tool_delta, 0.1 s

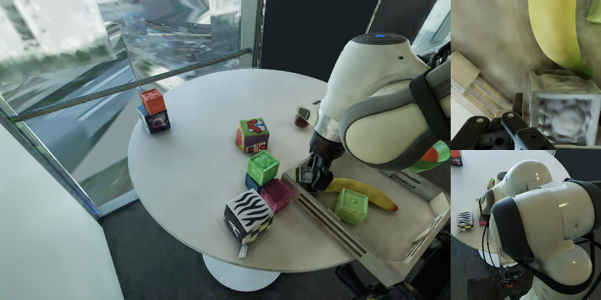R 221 461 336, -1 100 -1, -20 -1 -98, 65. Camera 505, -1 72 69, 100 1 0

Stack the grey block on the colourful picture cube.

R500500500500500500496
